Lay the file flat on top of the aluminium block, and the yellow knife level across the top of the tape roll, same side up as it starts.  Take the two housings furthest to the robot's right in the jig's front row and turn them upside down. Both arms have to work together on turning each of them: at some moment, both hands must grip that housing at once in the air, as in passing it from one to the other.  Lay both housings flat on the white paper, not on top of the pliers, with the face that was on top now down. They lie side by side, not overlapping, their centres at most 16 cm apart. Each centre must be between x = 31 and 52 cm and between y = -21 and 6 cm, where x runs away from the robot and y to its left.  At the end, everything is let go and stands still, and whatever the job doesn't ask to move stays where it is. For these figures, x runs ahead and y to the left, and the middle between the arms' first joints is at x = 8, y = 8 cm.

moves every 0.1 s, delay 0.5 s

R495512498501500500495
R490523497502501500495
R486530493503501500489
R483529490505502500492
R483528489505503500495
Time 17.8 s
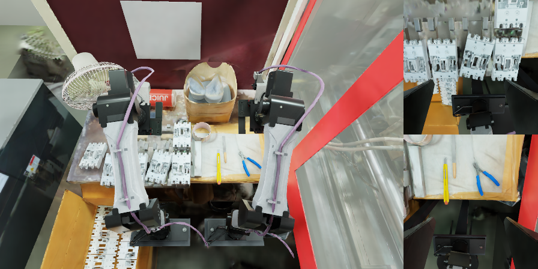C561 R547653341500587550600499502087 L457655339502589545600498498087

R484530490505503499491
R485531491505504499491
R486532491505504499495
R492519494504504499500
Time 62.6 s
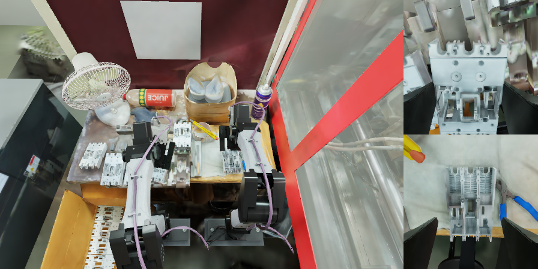C561 R537709349499593536600501503081 L464699332514588545597497476073

L498491505
L498494503
L499497501
hold
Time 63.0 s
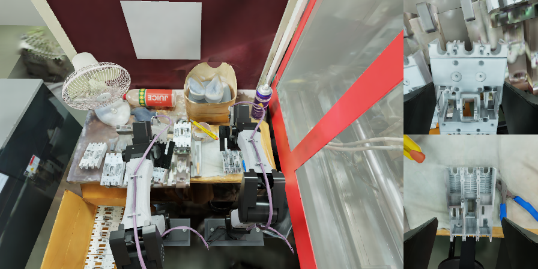C561 R537709349499593536600501503081 L464698332514588546597497476073

hold
hold
R498497499500500504500 L502496502500500495490
R495493498500501509500 L504493503499499491490
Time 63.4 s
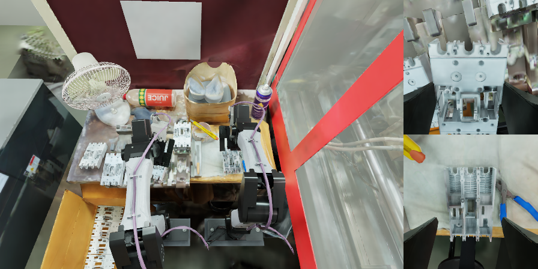C561 R537709349499593536600501503081 L464696333513587547597498476073

R490487498501501517500 L509488506498499483490
R486480500503502523500 L514485508498499477490
R482476501504502527506 L518483511498499473490
R478475501503501530506 L522482511498499471490
R476475500502501531500 L524482511498498470490
R475475499502502532500 L525482511498498469490
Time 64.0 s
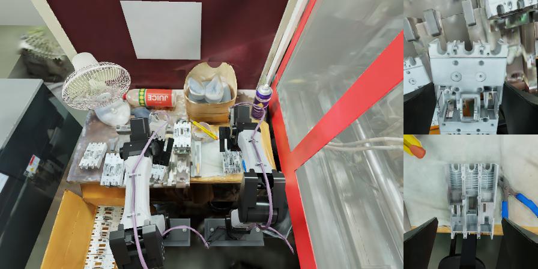C561 R537709347494594533600505502081 L464694334517587546597493477073

R474474499503502532500 L525482511498497468490
R475473499503502533500 L526482511498497467490
R474472497502502533500 L526482510498497467490
R474473495501502534500 L527481510497497467490
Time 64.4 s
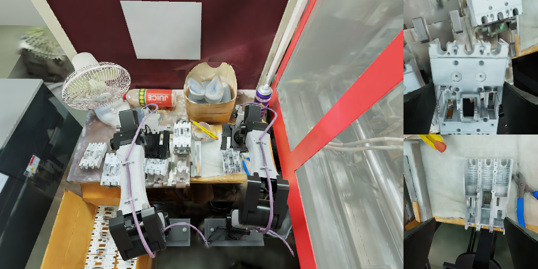C561 R534703347473590535596529500086 L467689337536583542593469480073

R473475493500502534500 L527481510497497467490
R474476491500502534500 L527481510496497466490
R474479490499501534500 L526482511497497466490
R475479490499501534500 L526484510496497465490
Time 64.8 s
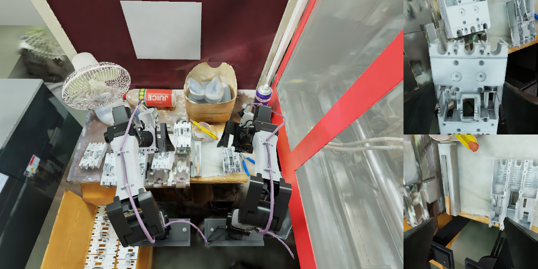C561 R528697347451578539584554499086 L472686340556572541582445484073

R475478489498501535500 L528487507494497464490
R475477488497501535500 L530491503490497463490
R475476487496501535500 L530491500488498463490
R477477485494501534500 L531491496485500463490
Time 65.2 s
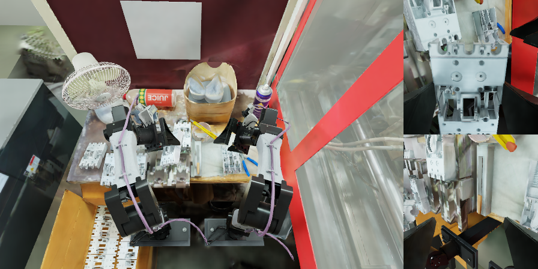C561 R522690346432560542566575498086 L478682344572556541565425488073

R481482483490499529500 L526490490484502469490
R483486481485498527500 L524490485481503471490
R485490483486498524500 L520491486484503475490
R485492482486497522500 L519492485483503477490
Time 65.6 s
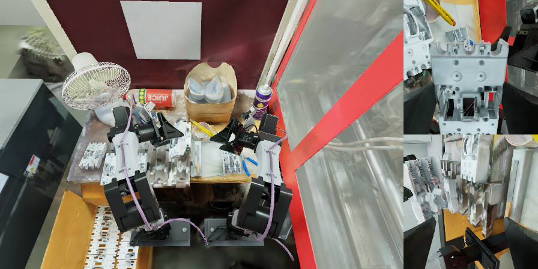C561 R516685347420537547544590504086 L483681351581534548545412485073

R486494482483497521500 L518494484480504478490
R489499484481496517500 L514497484480504482490
R491501485480496516500 L513503486478504482490
R491502488485497515500 L512507490481503484490
